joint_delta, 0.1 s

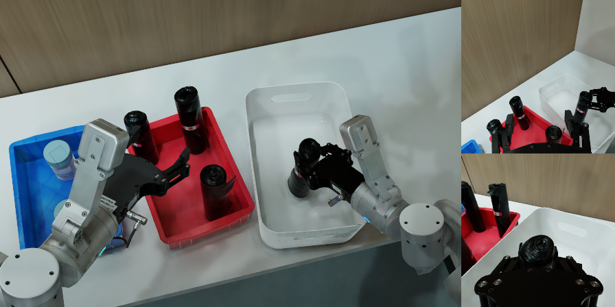R joints 30 43 -41 -87 54 23 -4, 619 -185 166, 83 37 -42, 40 -92 0, 31. L joints -38 29 27 -106 -50 51 -1, 574 64 365, 75 -59 -31, -62 -79 0, 70. Camera 193 42 1055, 45 -9 -89, -20 -98 0

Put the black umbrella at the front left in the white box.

R497496496509495490504483 L500500500500500500500501
